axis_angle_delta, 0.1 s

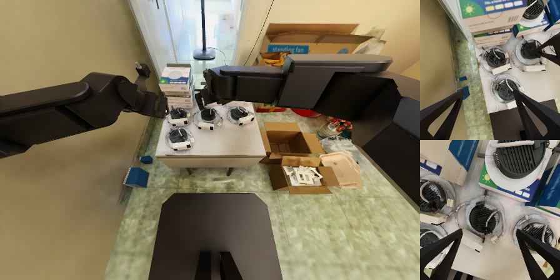R 624 17 81, 27 11 -96, 37 -93 0, 98. L 531 228 150, 49 -10 -87, -21 -98 -1, 93. Base. Camera 221 27 463, 51 0 -86, 0 -100 0

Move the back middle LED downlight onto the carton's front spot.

right position: -0.2 0.6 -0.2; rotation: 0.51 0.12 0.85 0.1; gripper: 10.0
left position: 0.0 0.0 0.0; rotation: 0.79 -0.60 -0.11 0.1; gripper: 9.5
base: 0.0 0.0 0.0
